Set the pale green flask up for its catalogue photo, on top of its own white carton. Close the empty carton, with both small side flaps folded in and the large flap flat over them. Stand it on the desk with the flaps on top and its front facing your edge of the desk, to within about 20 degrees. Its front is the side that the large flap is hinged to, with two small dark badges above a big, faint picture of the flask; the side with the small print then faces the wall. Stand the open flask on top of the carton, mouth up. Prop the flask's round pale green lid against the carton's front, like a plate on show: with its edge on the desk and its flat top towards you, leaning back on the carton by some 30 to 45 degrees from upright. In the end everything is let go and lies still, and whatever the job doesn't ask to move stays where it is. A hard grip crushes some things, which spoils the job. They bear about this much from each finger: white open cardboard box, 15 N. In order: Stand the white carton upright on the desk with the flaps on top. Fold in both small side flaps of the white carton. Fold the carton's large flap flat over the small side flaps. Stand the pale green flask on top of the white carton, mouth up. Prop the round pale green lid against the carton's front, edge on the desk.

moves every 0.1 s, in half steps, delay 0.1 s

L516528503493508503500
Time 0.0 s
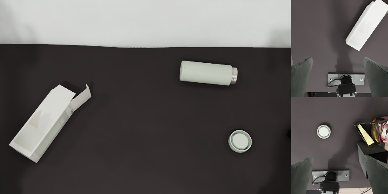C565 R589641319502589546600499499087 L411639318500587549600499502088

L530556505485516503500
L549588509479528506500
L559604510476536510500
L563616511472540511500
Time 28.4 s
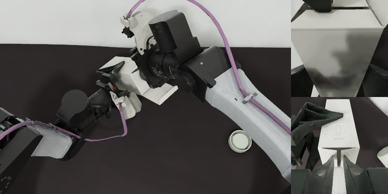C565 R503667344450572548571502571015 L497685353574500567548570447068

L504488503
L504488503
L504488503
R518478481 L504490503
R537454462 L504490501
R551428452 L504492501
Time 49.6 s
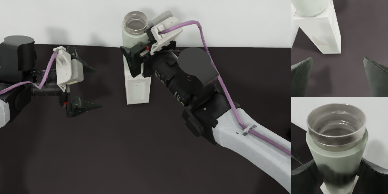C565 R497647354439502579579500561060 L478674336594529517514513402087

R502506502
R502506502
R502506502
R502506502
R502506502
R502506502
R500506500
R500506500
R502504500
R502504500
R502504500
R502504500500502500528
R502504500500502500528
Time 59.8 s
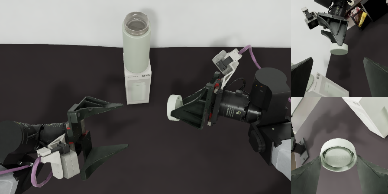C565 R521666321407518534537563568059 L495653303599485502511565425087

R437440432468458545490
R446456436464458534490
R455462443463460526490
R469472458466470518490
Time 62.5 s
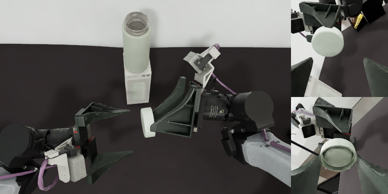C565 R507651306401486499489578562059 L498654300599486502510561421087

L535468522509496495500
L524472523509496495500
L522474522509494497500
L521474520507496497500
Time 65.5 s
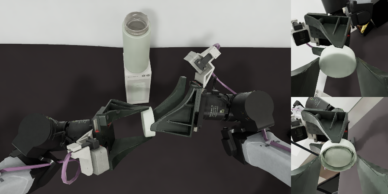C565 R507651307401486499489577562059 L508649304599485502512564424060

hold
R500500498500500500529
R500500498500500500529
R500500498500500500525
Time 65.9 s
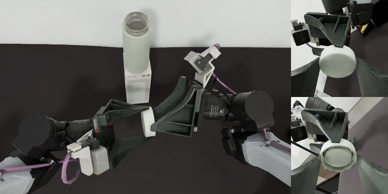C565 R507651307401486499489577562073 L508649304599484502512564424060

hold
hold
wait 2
R522504500503506492500
R545508500508512487500
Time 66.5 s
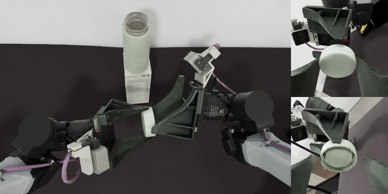C565 R507651307401487499489578561086 L508649304599484503512563424060

R579504502522518479500
R602508508531524473500
R614506520540526468500 L501510506489490502490
R614494534555522467500 L503520515479482502490
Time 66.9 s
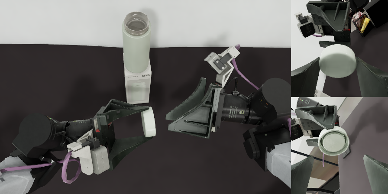C565 R519653308401502511508583555086 L508650304599485503512563423060

R604476547566516469500 L504532523467470502490
R591472546570512470500 L501538531457462501490
R570478539565506475500 L498548536449456501490
R557486536554504479500 L493554539447452503490
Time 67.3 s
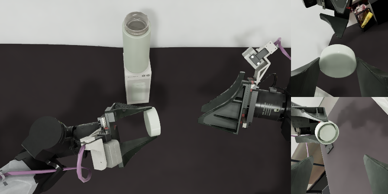C565 R535652313405517525529573561086 L510654306598489517521550416060

R534494526537500486500 L491556541447450501490
R520496516525500494500 L489556541449446501490
R509496508517498497500 L486560542449444501490
R508496503508500499500 L486562542451442502490
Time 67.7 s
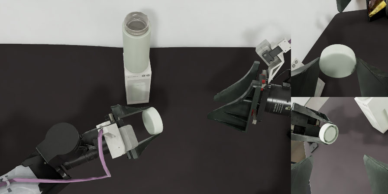C565 R540651317406519529534559573086 L511663310591499541539528413060

R506496501 L488558545455440500490
R506496501 L490548545458438499490
R506496501 L490538547464436496490
R502496500 L488534545467434494490
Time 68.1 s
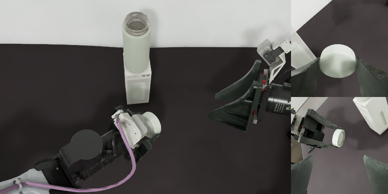C565 R541651317406519530535557574086 L510675314576517562561511422060

R500496500 L485538542470430495490
R500496500 L483540540474430496490
R500496500 L481538539478428496490
L479536537482426497490
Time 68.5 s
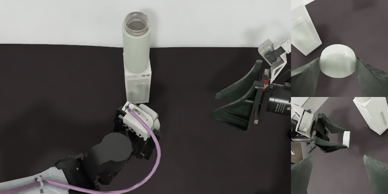C565 R541651317406518529535557574086 L509684318553532579583502444060

L480532535489424496490
L480532535495424493490
L477530537501422494490
L475532536507422495490
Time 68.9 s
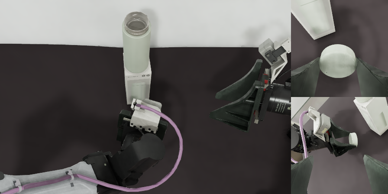C565 R541650317406518529534557575086 L506693322520542589597504476060

L481524549512438492490
L485518562514452488490
L485510560512470490490
L482508556507482495490
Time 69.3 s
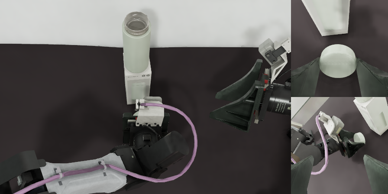C565 R541651317406518529534557575086 L505699327496540592600504503060

L483504540504488499490
L490502523502494502490
L495500515
L494500513
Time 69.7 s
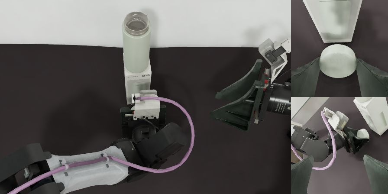C565 R541651317406518529534557574086 L503700331492539592600501508060

L494500513
L494502513
L494502511
L495500507
L497498506
hold
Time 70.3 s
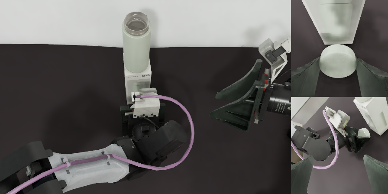C565 R541651317406518529534557574086 L503700333491538592600502509060

hold
hold
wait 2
L499508508
L498514514500498500490
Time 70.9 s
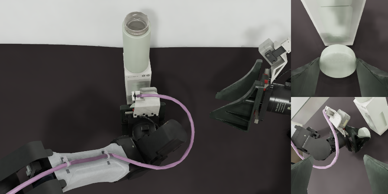C565 R541651317406518529534557574086 L503700333491538592600502509060

L498514512
L498514510
L502508511500498500490
L502508513
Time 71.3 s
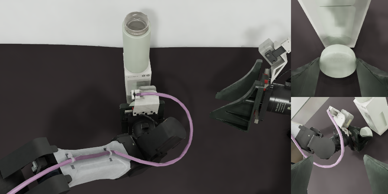C565 R541651317406518529534557574086 L502702335489538592599503511060

L500508510
L499508506
L501508506
L501510504
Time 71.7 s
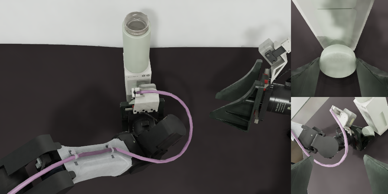C565 R541651317406518529534557574086 L502703337488537592599503512060

L501512504
L500510502
L500510500
L500510500
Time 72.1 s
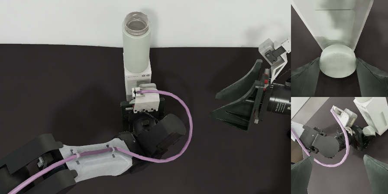C565 R541651317406518529534557574086 L502703338488537592599502512060

L498510500
L498510500
L498510500
L498510500
L498510500
L498510500
L498510498
L498508498
L498508498
L498508498
L498508498496502499529
L498508498496500499529
L498508498498500500525
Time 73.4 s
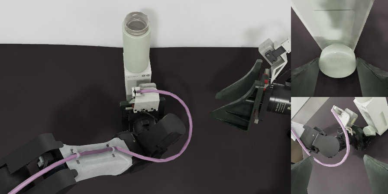C565 R541651317406518529534557574086 L502705338488538592599502511074

L503494494
L505486495
L505486495
L503486496
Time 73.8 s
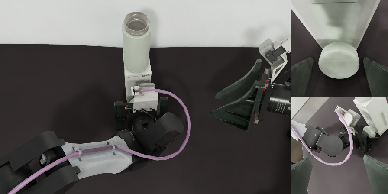C565 R541651317406518529534557574086 L502706339488540591599503511087

L501474480
L505462460
L509438435
L512412423505500493500
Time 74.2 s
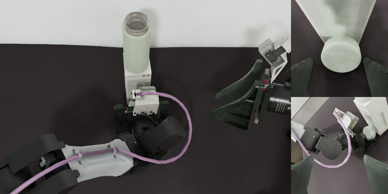C565 R541651317406518529534557574086 L501706334487541590599507511087

L507398436508498487500
L504396454511496486500
L503410472511494486500
L507420481509496485500
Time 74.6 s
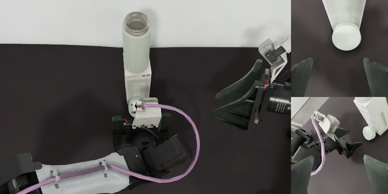C565 R541651317406518529534557574086 L500695323487541590599510510087

L514436492509496485500
L514450500509498485500
L516460503508498487500
L512464502506500491500
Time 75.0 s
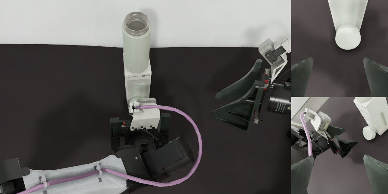C565 R541651317406518529534557574086 L500691321486540591599507512087

L512464502506500491500
L512464502505500493500
L512468502505500493500
L506480501
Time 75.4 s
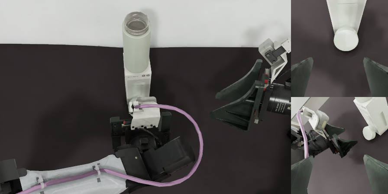C565 R541651317406518529534557574086 L501688321487539591599504512087

L502492500
hold
hold
hold
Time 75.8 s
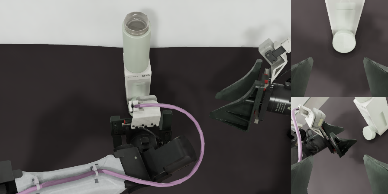C565 R541651317406518529534557574086 L501686321488538592599502512087

hold
hold
hold
hold
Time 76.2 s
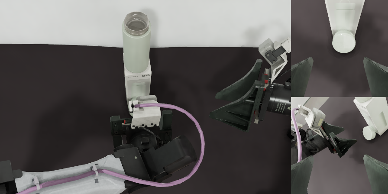C565 R541651317406518529534557574086 L502686321488538592599502512087

hold
hold
hold
hold
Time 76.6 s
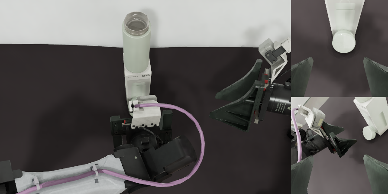C565 R541651317406518529534557574086 L502686321488538592599502512087

hold
hold
hold
hold
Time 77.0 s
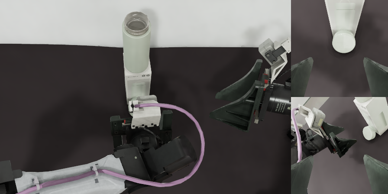C565 R541651317406518529534557574086 L502686321488538592599502512087

done
